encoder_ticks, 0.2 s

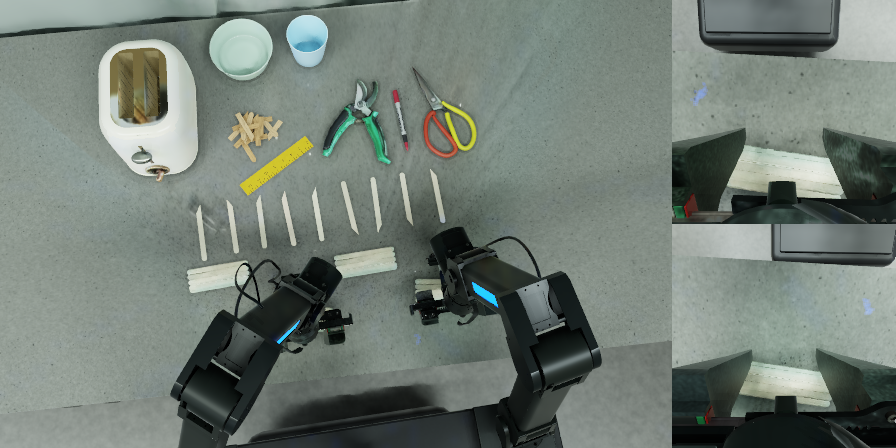R joints 11 106 39 -30 -1 11, 204 -208 28, -16 0 -99, -1 100 0, 65. L joints -40 117 54 -35 7 -40, 190 65 28, -21 -1 -98, -1 100 0, 65. Camera 105 26 1317, 22 -4 -97, -15 -99 0
2174,3257,2497,1709,2032,2171,65,1596,3374,2663,1655,2124,1593,65

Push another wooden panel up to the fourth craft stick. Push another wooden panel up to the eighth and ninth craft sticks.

2173,3291,2500,1738,2031,2170,65,1601,3404,2668,1679,2123,1599,66
